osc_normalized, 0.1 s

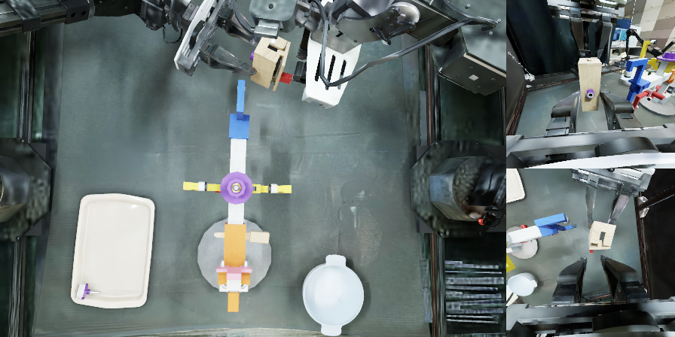R 180 -96 228, 8 27 -96, 97 -25 1, 27. L 216 -34 171, -46 -89 -1, -89 46 3, 37. Camera -3 -2 699, 7 -5 -100, 0 -100 5

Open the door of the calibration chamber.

[-0.004, 0.008, -0.041, -0.003, 0.016, 0.003, 0.20, 0.001, -0.005, 0.000, 0.001, 0.002, -0.004, 1.00]
